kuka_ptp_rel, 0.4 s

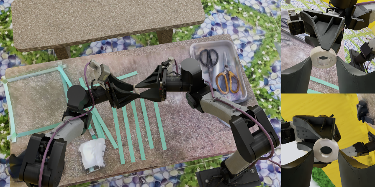R joints 18 93 48 29 -54 101, 325 -42 221, 30 94 -17, -44 -2 -90, 41. L joints -26 105 53 63 57 -36, 324 -22 224, 10 -99 11, -89 -5 45, 41. Camera -106 49 1212, 39 -8 -92, -21 -98 0

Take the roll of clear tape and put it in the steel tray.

R: PTP_REL {A1 0.02, A2 -0.23, A3 -0.60, A4 0.49, A5 0.38, A6 0.35}
R: GRIP(0.0)
L: PTP_REL {A1 0.02, A2 0.09, A3 -0.06, A4 -0.08, A5 0.32, A6 -0.02}
L: GRIP(62.0)
